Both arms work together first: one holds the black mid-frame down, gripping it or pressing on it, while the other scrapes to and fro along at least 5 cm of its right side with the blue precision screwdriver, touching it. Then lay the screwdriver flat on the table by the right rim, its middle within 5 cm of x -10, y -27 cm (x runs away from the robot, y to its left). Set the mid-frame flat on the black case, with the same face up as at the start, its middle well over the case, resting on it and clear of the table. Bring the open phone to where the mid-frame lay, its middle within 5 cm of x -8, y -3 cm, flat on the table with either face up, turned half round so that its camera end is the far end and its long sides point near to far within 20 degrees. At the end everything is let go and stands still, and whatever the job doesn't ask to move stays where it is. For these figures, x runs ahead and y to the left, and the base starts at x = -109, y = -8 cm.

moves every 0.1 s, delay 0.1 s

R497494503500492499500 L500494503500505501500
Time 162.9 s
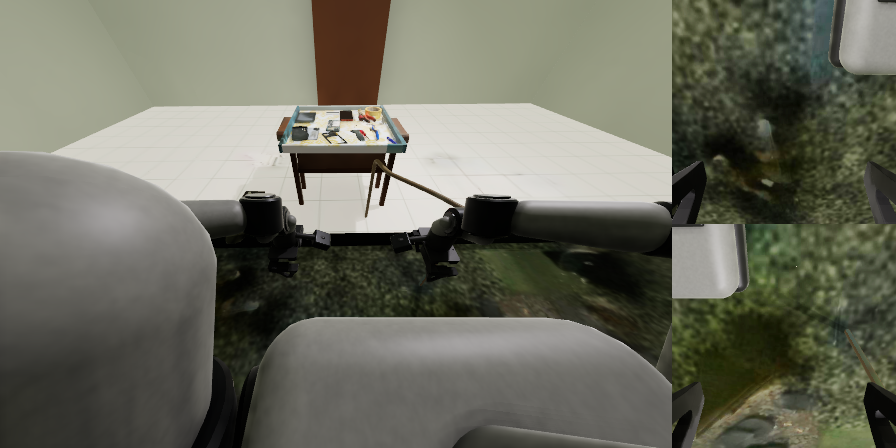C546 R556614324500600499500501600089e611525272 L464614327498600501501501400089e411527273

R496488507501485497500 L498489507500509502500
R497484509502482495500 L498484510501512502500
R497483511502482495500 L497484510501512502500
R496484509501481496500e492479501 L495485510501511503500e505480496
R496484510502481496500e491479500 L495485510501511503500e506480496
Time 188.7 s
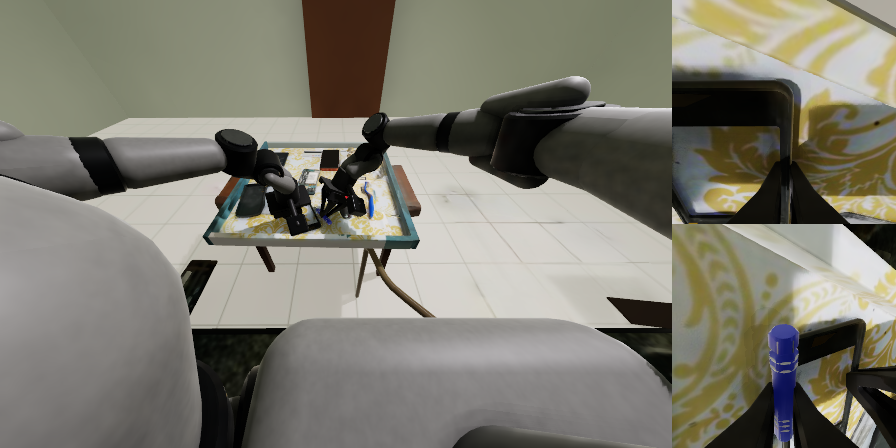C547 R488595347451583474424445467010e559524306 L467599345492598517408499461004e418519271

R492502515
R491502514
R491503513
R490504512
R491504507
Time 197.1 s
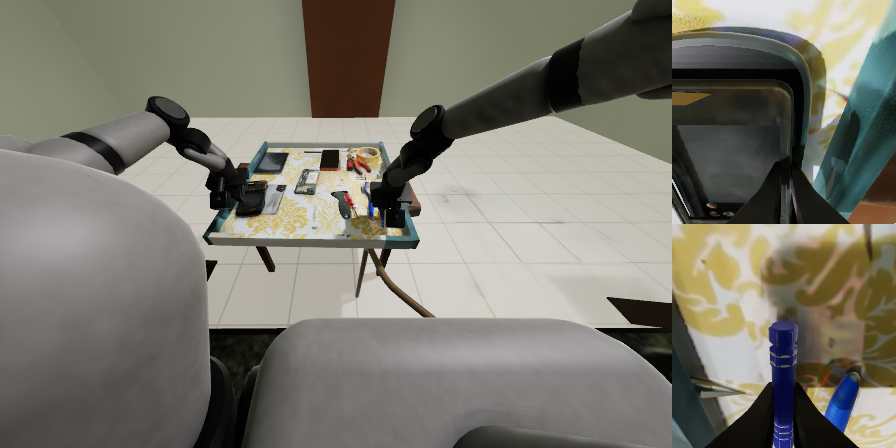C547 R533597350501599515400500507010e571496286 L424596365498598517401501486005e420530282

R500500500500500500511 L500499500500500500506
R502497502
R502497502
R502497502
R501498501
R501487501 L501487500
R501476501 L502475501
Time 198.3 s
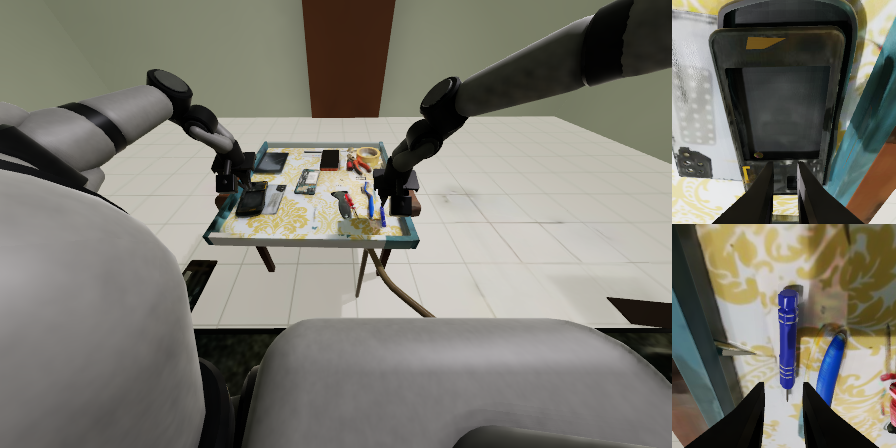C547 R534587349500599515400499507027e572492281 L432585369497598519401499489019e424524285

R507476494500500499540 L535501517502505499540e516499515
R504484496500500499536 L538502518502506500540e518499516
R501492499500500500525 L537499519502506500532
R500497499500500500511 L537500519502505499516
R499498499 L523500511502503500500
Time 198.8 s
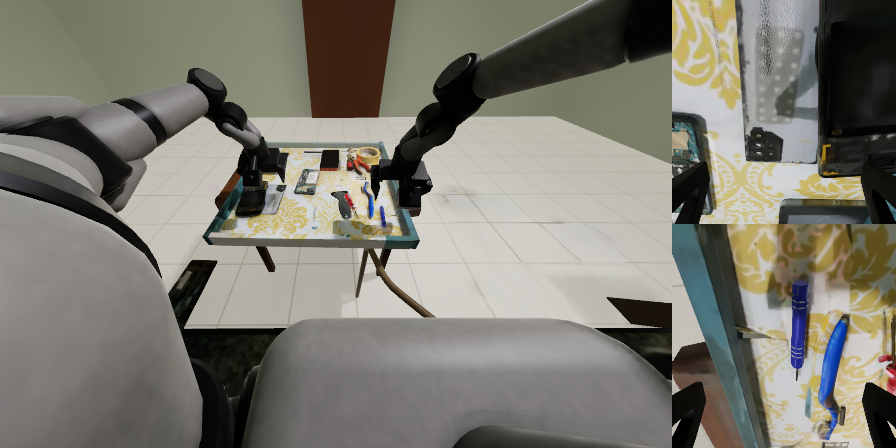C547 R536580348501599515400500507088e573489277 L448586377499598522400500497087e431524291

R499498499 L522500511502504500500
R500498499 L525500514502504500500
L539502517502506499500
L527503508500505500500
L522505508500504500500e516500510
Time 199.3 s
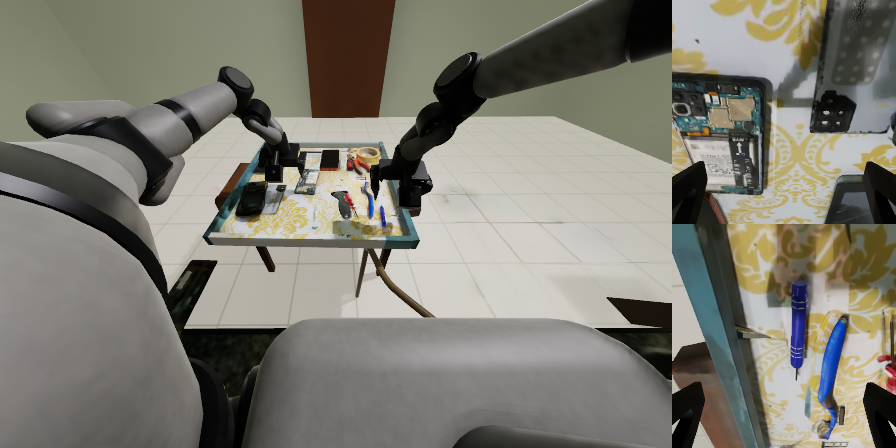C547 R536580348501599515400500507089e573489277 L463585384502596526400500504088e439527298

L519507509500503500500
L523505510501504500500
L526503508501505499500
L516503505
L507510501
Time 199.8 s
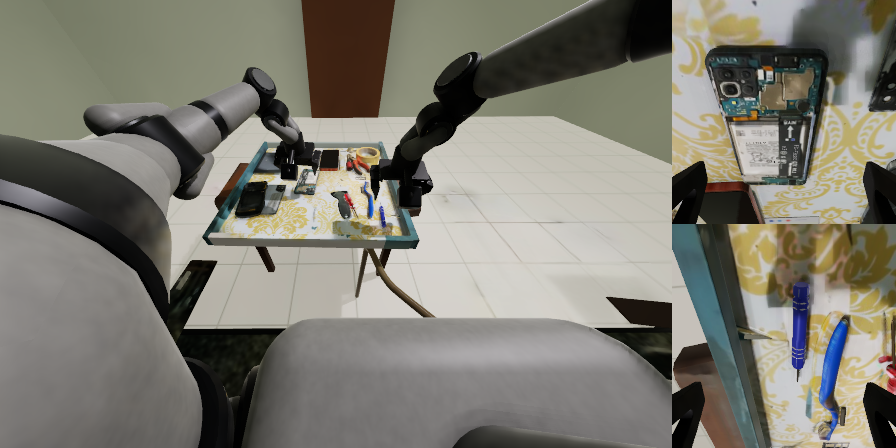C547 R536580347501599515400500507089e573489277 L470586389501596529400499509088e445528302

L503514499
L502514499e503500501
L505511499e504499501
L504507501
L504503503
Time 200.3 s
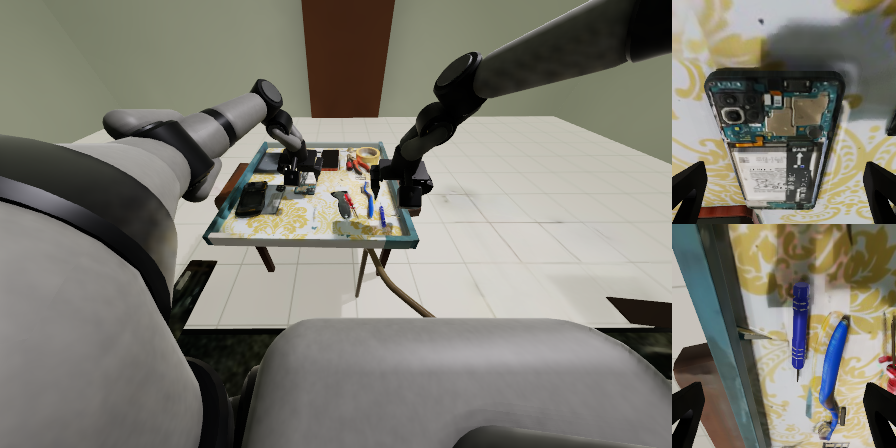C547 R536580347501599515400500507089e573489277 L471592388502596527400499509088e446529303

L503505502
L503507501
L503508500
L503505500
L503502501
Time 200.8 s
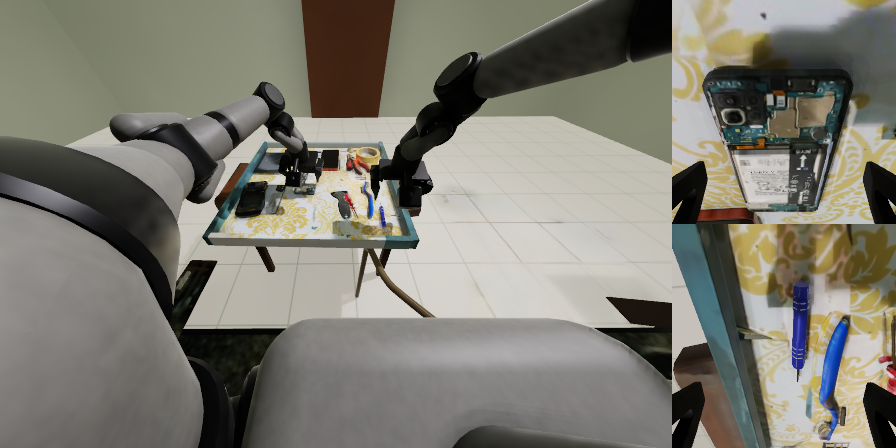C547 R536580347501599515400500507089e573489277 L472593389501596527400499509088e447530303

L502502501
L502503500
L502503499e502496500
Le502496500
hold
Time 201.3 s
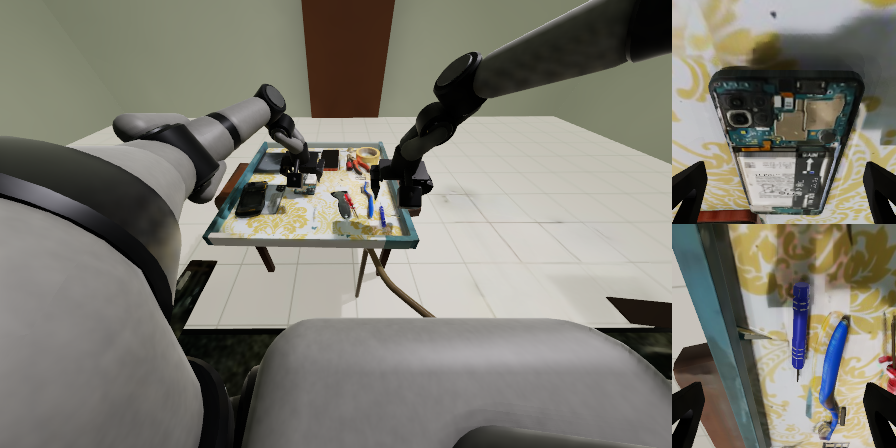C547 R536580347501599515400500507089e573489277 L472594389502596527400500509088e447530303

L501497501
hold
hold
hold
hold
hold
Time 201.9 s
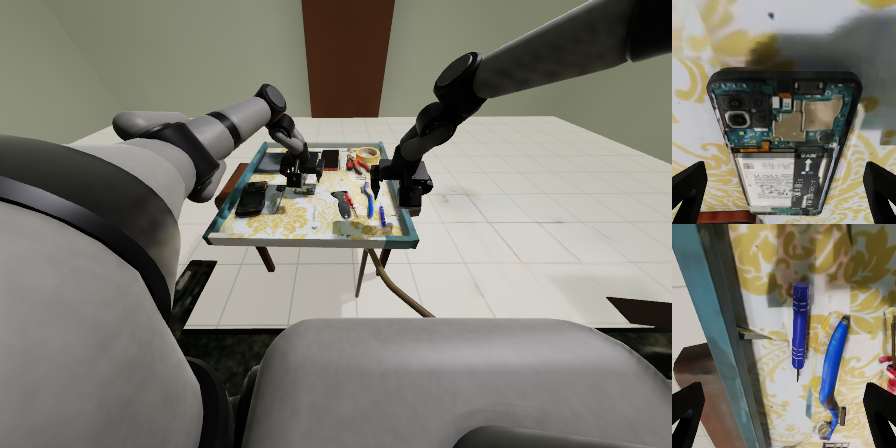C547 R536580347501599515400500507089e573489277 L472594389502596527400500509088e448530303

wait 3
L499504501
L499508501
L500509500
L500510498
L500508499
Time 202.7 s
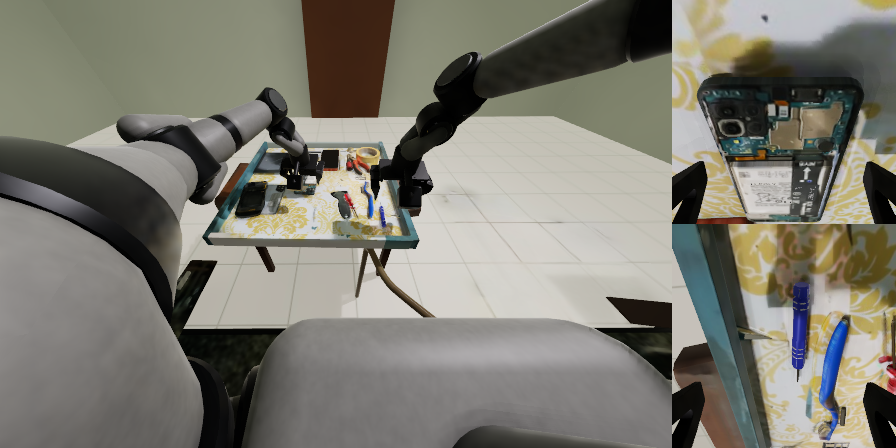C547 R536580347501599515400500507089e573489277 L472596390502596527400499509088e448531303

L499506499
L499505499500500499494
L500504499500500499494
L499504499500500500491e501497500
L498504499499500500495e502497500
